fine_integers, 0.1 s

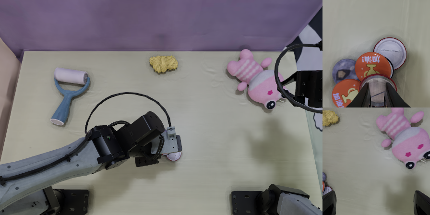R 260 -304 283, 43 25 -87, 11 -97 -22, 80. L 158 2 63, 10 -46 -88, -99 -16 -3, 17. Camera 63 -12 744, 30 1 -95, 1 -100 -1
25967,-30430,28319,-28222,-913,-6587,8017,15784,246,6337,21232,-18098,5582,1660

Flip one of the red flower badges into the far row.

26037,-30412,28571,-28172,-912,-6704,7977,15784,247,6337,21231,-18072,5576,1171
